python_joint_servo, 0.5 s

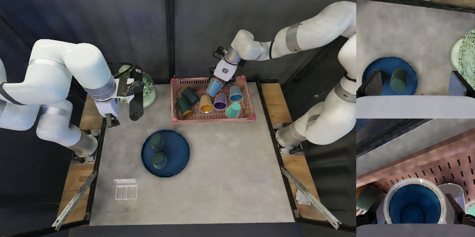R joints -33 10 -16 52 35 44 41, 311 -178 93, -20 32 -92, -44 -87 -21, 77. L joints 2 -38 -2 49 4 91 -2, 22 280 328, 7 11 -99, 99 8 8, 89. Camera -278 56 883, 43 -1 -90, -4 -100 -1
right.servo_j([-0.577, 0.182, -0.280, 0.913, 0.618, 0.774, 0.722])
right.gripper.move(0.077)
left.servo_j([0.027, -0.669, -0.026, 0.862, 0.066, 1.589, -0.027])
left.gripper.move(0.089)

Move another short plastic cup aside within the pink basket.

right.servo_j([-0.587, 0.244, -0.263, 0.901, 0.675, 0.727, 0.662])
right.gripper.move(0.074)
